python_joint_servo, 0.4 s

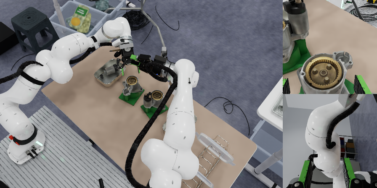R joints 2 43 32 -73 75 103 -26, 596 104 325, -33 94 5, 11 9 -99, 47. L joints -3 57 -1 -47 -56 65 121, 616 141 151, -57 -70 -42, -78 63 0, 90. Camera -37 -475 1303, 42 35 -83, 64 -77 0
right.servo_j([0.041, 0.750, 0.550, -1.268, 1.305, 1.797, -0.456])
right.gripper.move(0.047)
left.servo_j([-0.045, 0.999, -0.010, -0.821, -0.979, 1.137, 2.117])
left.gripper.move(0.090)

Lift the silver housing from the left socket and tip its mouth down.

left.servo_j([-0.055, 0.971, -0.006, -0.883, -0.972, 1.161, 2.141])
